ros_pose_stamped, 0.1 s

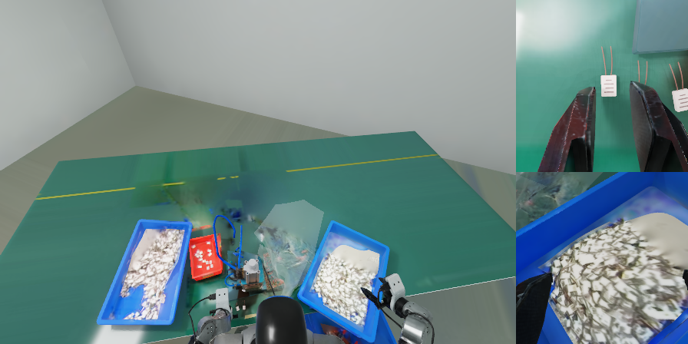R 205 -365 217, 72 37 -59, 39 -91 -9, 82. L 155 184 23, 42 6 -90, 16 -99 1, 18. Camera -49 69 1094, 67 -1 -74, 1 -100 2
right_pose: {position: {x: 0.2048, y: -0.3654, z: 0.2169}, orientation: {x: -0.878, y: -0.161, z: -0.432, w: 0.130}}
right_gripper: {position: 0.0822}
left_pose: {position: {x: 0.1551, y: 0.1841, z: 0.0232}, orientation: {x: -0.972, y: -0.081, z: -0.219, w: 0.013}}
left_gripper: {position: 0.0182}

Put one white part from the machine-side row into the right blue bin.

right_pose: {position: {x: 0.2048, y: -0.3654, z: 0.2168}, orientation: {x: -0.878, y: -0.161, z: -0.433, w: 0.130}}
left_pose: {position: {x: 0.1565, y: 0.1860, z: 0.0189}, orientation: {x: -0.972, y: -0.080, z: -0.219, w: 0.016}}
left_gripper: {position: 0.0169}
